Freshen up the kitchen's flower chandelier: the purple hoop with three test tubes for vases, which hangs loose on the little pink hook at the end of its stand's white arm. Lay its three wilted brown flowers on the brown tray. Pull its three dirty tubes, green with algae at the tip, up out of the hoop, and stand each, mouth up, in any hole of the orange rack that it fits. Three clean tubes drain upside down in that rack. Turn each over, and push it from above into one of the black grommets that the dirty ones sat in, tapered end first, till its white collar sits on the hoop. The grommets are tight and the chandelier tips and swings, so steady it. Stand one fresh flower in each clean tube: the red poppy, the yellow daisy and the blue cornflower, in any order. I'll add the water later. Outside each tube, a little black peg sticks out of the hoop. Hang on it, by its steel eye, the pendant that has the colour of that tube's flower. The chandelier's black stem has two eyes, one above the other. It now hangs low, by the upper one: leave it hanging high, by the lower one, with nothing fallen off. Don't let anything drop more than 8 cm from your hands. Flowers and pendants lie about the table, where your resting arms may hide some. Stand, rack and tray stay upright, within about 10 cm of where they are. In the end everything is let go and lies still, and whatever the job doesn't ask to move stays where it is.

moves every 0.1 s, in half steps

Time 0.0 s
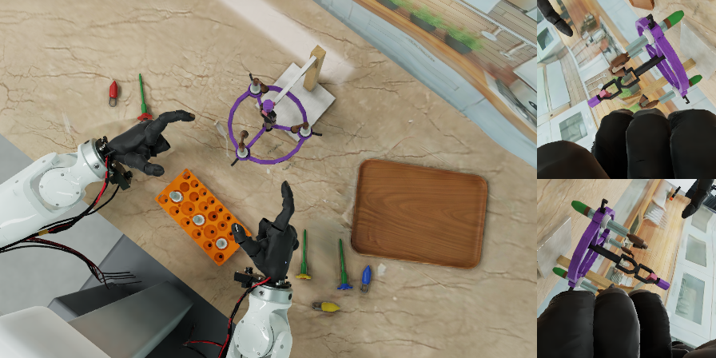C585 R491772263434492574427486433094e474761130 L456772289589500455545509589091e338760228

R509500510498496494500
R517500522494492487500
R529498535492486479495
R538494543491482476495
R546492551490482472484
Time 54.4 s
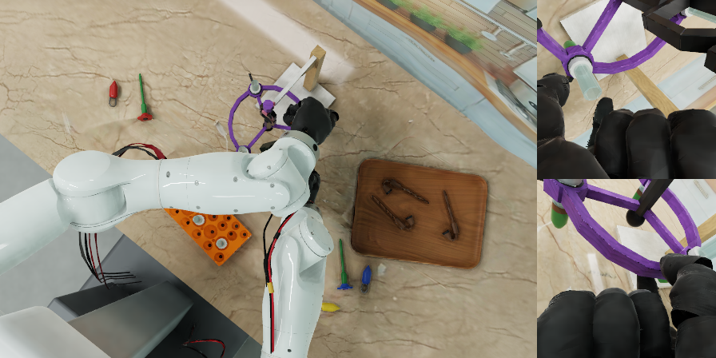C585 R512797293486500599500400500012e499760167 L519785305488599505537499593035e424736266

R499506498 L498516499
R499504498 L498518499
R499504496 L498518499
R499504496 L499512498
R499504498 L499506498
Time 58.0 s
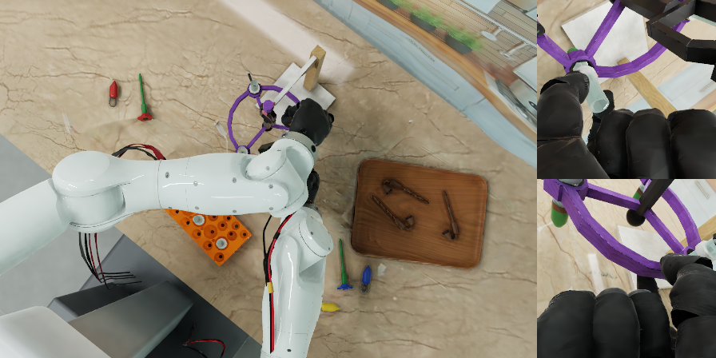C585 R512797293486500599500400500012e499760167 L518786304487599505537500593014e423736267

L503480503
L503480503
L503482503
L503480503
L503478503
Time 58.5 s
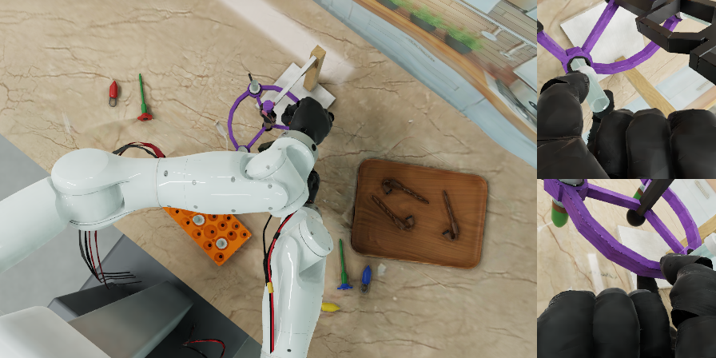C585 R512797293486500599500400500012e499760167 L518783304487599505537500593014e423736268

L505476503
L505480503
L503478503
L503476503
L506476505
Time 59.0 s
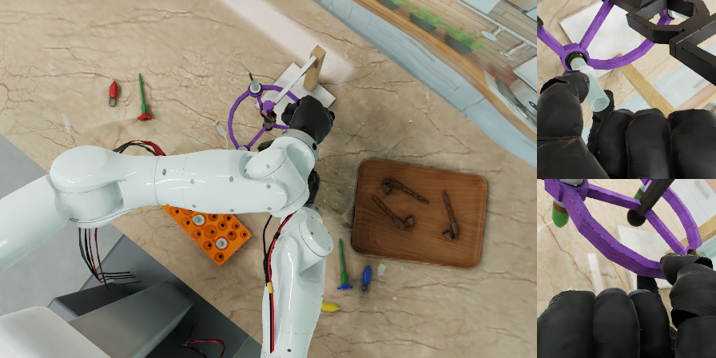C585 R512797293486500599500400500012e499760167 L518780304487599505537500593014e423734268

L506478505
L505478503
L505478503
L503476503
L503480503
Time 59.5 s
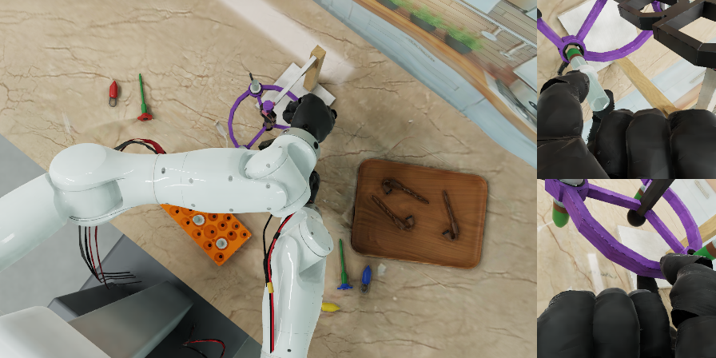C585 R512797293486500599500400500012e499760167 L518776304487599505537500593014e424733269

L501484504
L501484504
L501480504
L501484504
L501490504
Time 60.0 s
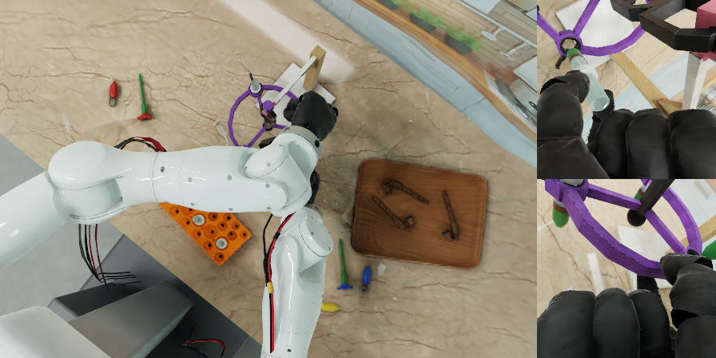C585 R512797293486500599500400500012e499760167 L519773304487599506537500593014e424732270

L499496502
hold
hold
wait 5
R499502498500500500523
R499502498500500500523
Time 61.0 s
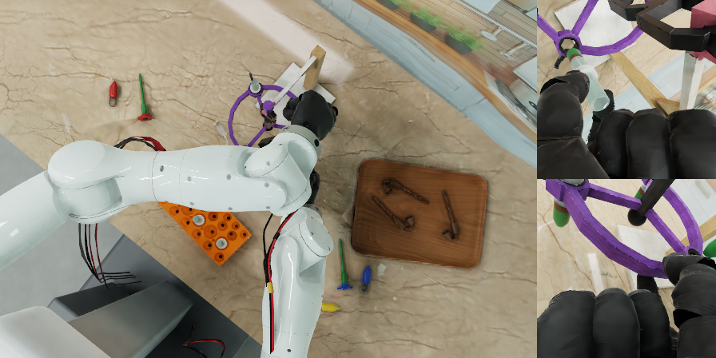C585 R512797293486500599500400500022e499760167 L518772305487599506537499593014e424732270

R499502498501500502514
R499494502
R499494504
R501492504
R501492504
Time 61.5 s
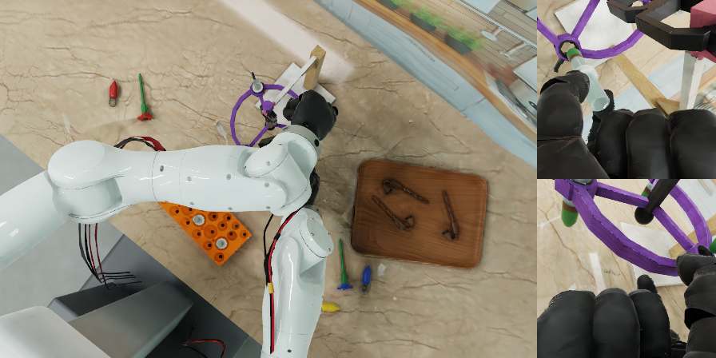C585 R512798292486501599500400501030e499760166 L518772305487599506537499593014e423732270

R503492480 L500478494499502498490
R507492458 L500458487
R508492450 L494464464500506500490
R508492454 L487482441501510502490
R505490465 L486496446501510502490
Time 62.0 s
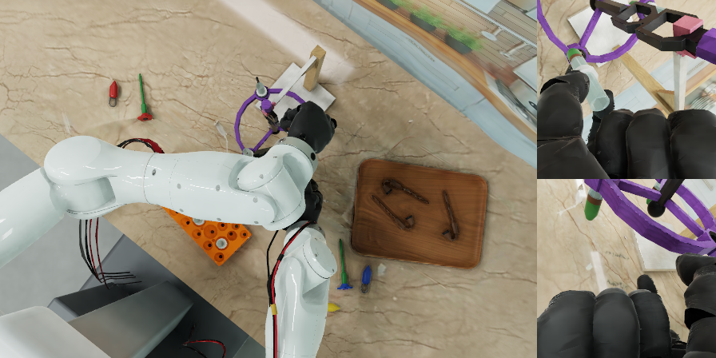C585 R514799282486501599500400501030e500760157 L517766296487599505541500591014e421732272

R502490485 L477510448501510502490
R498488501 L462520449501512502490
R498488507 L460526449501512502490
R500488506e512492499 L453526460500512500490
R500488506e514492498 L442526465500514500490
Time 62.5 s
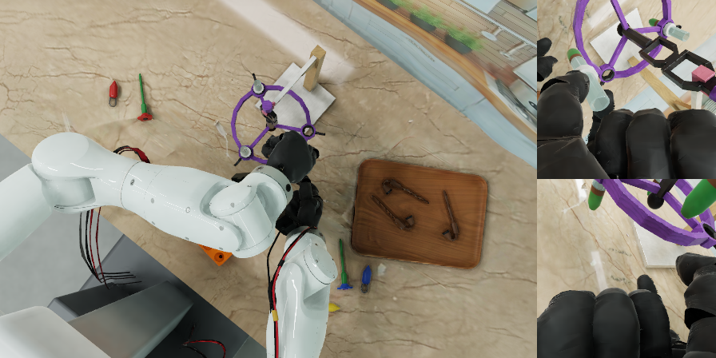C585 R514799281486501599501400501030e501759155 L507770285487599507551500586014e412739275

R499488504 L439526470500514500490
R497488505 L436522475498514501490
R498488507 L431522478498514501490
R498488507 L434520482500512500490
R498490507 L434520482501512502490e434504523
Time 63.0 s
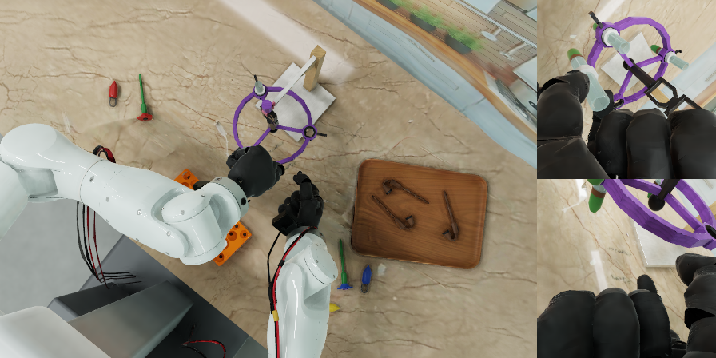C585 R514799280486501599500400501030e501759155 L491774279488599508561501579014e396744280

R498490507 L430516483501514502490e429500523
R500488506 L432514487500512500490
R500488506 L430514483501510502490
R497490505 L429512479501512502490
R497490505 L434510480501512502490
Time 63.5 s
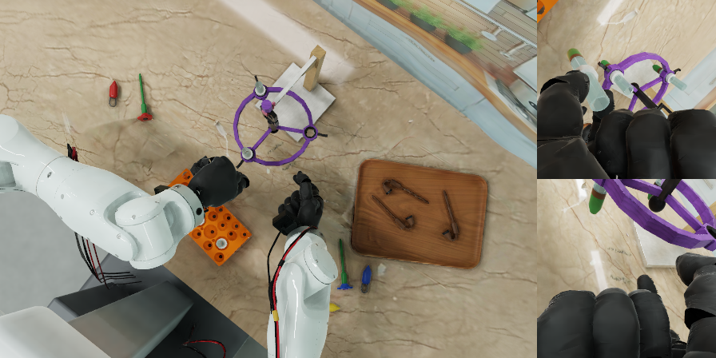C585 R514799281486501599500400501030e501759155 L474776274489599510569500572013e379744283

R499490504 L436514481501510504490
R500490506 L443516481501508504490
R498490507 L451514483501506502490
R497490505 L461512486501506502490
R497488505 L476510490
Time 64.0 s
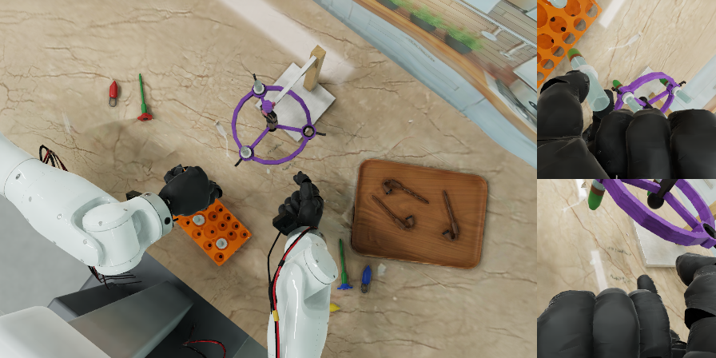C585 R514799280486501599500400501030e501758155 L462779271488599511573501568013e367743284

R498488507 L486514494
R498490507 L492518494e490494503
R497490505 L490520495501502502490e490494503
R497490505 L493516498
R498490507e508494500 L493516498
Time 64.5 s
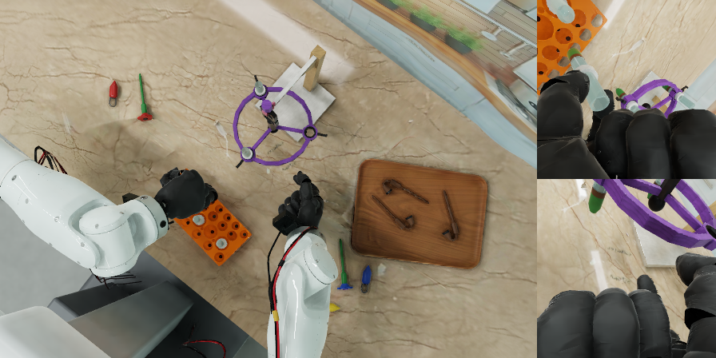C585 R514799280486501599501400501030e501758155 L460782270487598512574501567013e364742284

R498490507e508494500 L493518498
R500488506 L493518498500502500490
R499490504 L495514497
R499490504 L496508499
R499490504
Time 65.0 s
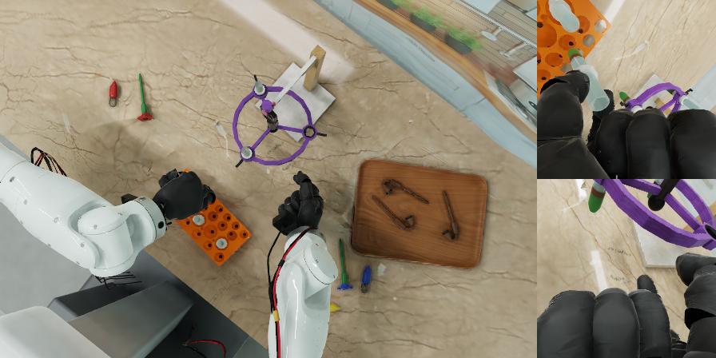C585 R514799280486501599500400501030e502758155 L459785269487598512575501566013e363742283

R497490505
R497490505
R497490505
R497492505
R499492504
R499492504
R499492504
R499492504
R499492504
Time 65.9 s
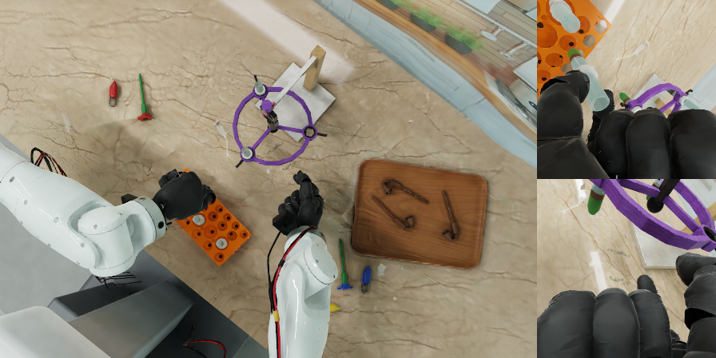C585 R514798281486500599501400501030e502758155 L459785269487598512575501566013e362742283

R499494502
R499496502
hold
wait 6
L499506498
L498512499499500502490
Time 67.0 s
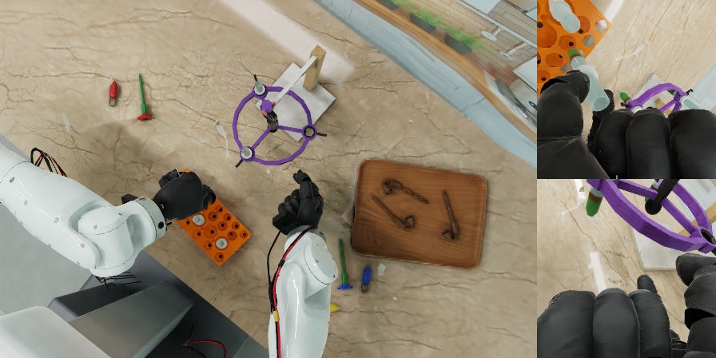C585 R514797281486500599501400500030e503758155 L459786269487598512575501567013e362743283

L494516500
L496514501
L496514501
L498514501
L498516499
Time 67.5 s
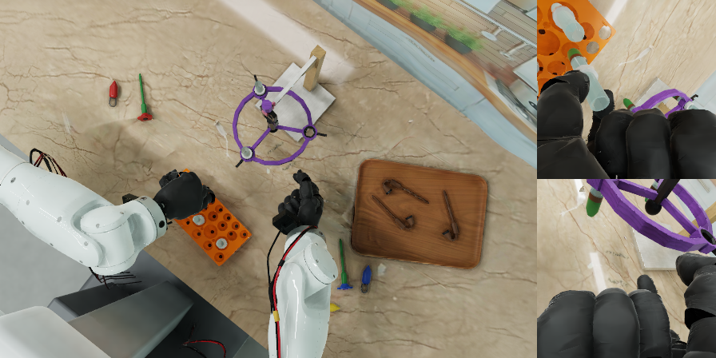C585 R514797281486500599501400500030e502758155 L458789269487598512575502566013e361743283

L498516499
L498516499
L500514500
L500516500
L500514500
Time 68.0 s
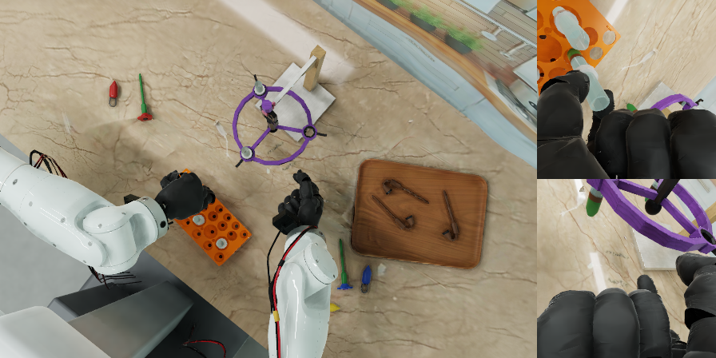C585 R514797281486500599501400500030e502758155 L458793270486598512575502567013e361744282

L499514498
L501514498
L501516498
L499514498
L499514498
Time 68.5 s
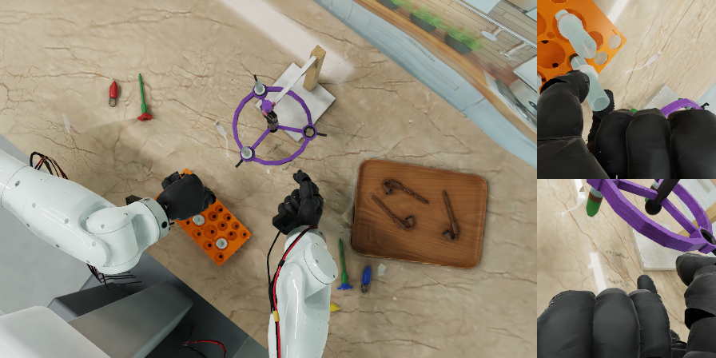C585 R514797281486500599501400500030e502758155 L458796269486598512575502566013e360745281

L500516500
L500516500
L499514498
L501508498
hold
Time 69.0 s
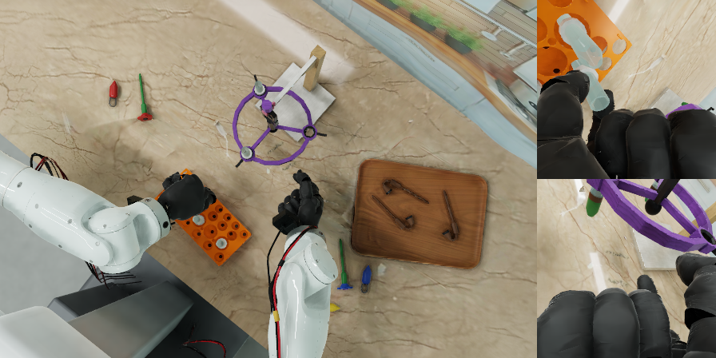C585 R514797281486500599501400500030e502758155 L458800270486598512575502567013e360745280

hold
hold
L501500498498500501517
L500500500498500501517
L501498502500500500511
hold
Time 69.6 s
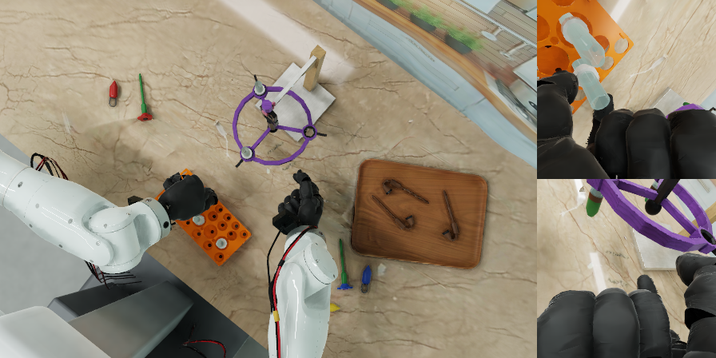C585 R514797281486500599501400500030e503758155 L458800269486598511575503566025e360745280

hold
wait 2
R494498495500494492500 L504478499
R491498490502490485500 L507458496
R487498485503484480500 L504440499
R484502480502480479500 L495434504
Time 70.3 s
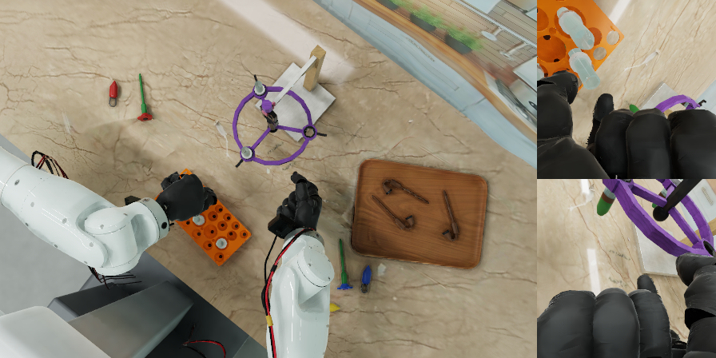C585 R512796280477500597489401497030e505756152 L458791269485598511575504567025e361744282

R481502476501478475500 L472456525
R480500475500476473500 L455482538
R480498475503476474500 L463500530
R483496476503478474500 L484502511
R483498476502476472500
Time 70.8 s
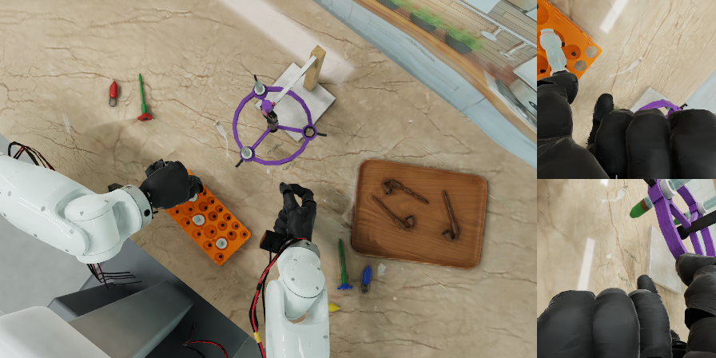C585 R507795274457505590467406490030e510750147 L452787274486598512574503567026e353738283

R481496476502476472500
R483496476502478472500
R481496476503476474500
R483496476503476474500
R485496477502476472500
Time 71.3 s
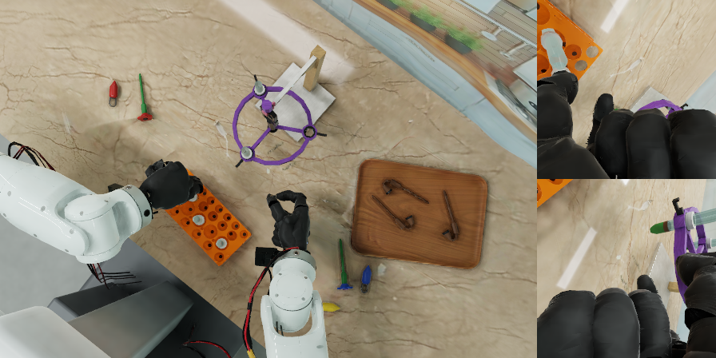C585 R502794269441515579448418477030e515743142 L452787274486598511575503567026e353738283

R483494478502476472500
R483494478502478472500
R483494476503478474500
R481496476503476474500
R483496476502476472500
